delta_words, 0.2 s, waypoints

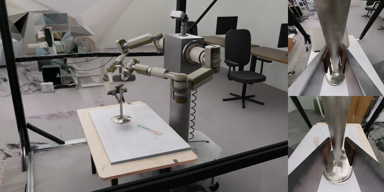R -161 674 1752, 36 51 -78, -91 0 -42, 28. L -162 558 1767, -22 50 84, 97 1 25, 18. Camera 880, 0 34 94, 100 0 0

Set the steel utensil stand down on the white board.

R right 0 tipaway 0 close 28 L near 1 tipaway 0 close 18
